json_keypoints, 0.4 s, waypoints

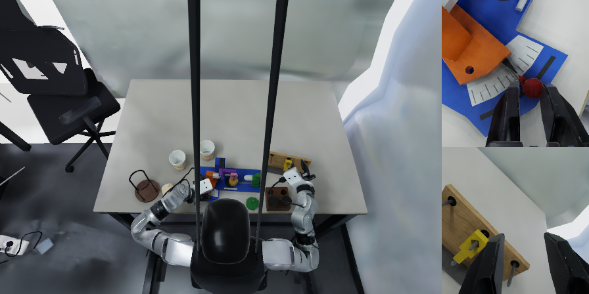R 331 -260 194, 98 2 -18, 14 -71 69, 31. L 256 88 34, 24 -51 -82, -91 -41 -2, 15. Camera -117 3 1061, 51 3 -86, 3 -100 -2
{"right": {"points": [212.6, -263.0, 214.8, 327.2, -242.2, 176.2, 334.2, -278.4, 211.1]}, "left": {"points": [226.4, 149.4, 133.0, 239.5, 80.9, 33.7, 271.8, 95.4, 34.3]}}

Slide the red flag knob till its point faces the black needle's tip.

{"right": {"points": [212.3, -264.7, 214.5, 326.8, -243.2, 175.8, 334.1, -279.8, 211.2]}, "left": {"points": [225.3, 148.1, 132.7, 230.9, 76.1, 33.7, 276.4, 96.1, 34.3]}}
